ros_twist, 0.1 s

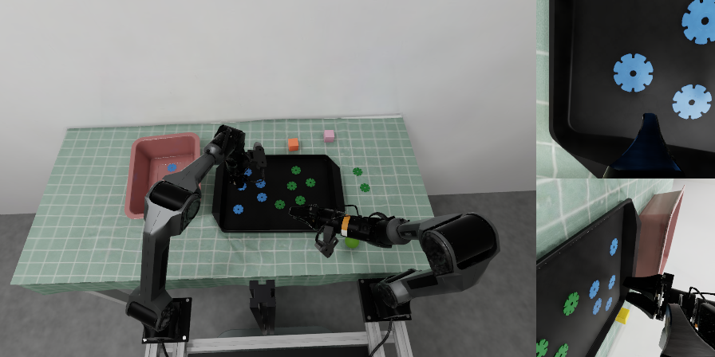R 218 -74 145, 43 84 -33, -2 37 93, 17. L 404 86 50, 4 -1 -100, -99 -10 -4, 48. Camera -111 20 932, 49 -3 -87, -8 -100 -1

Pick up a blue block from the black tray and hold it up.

right_twist: {linear: {x: 0.008, y: -0.005, z: -0.001}, angular: {x: -0.02, y: -0.02, z: -0.01}}
right_gripper: {position: 0.017}
left_twist: {linear: {x: -0.003, y: -0.001, z: -0.001}, angular: {x: 0.00, y: 0.00, z: 0.00}}
left_gripper: {position: 0.048}
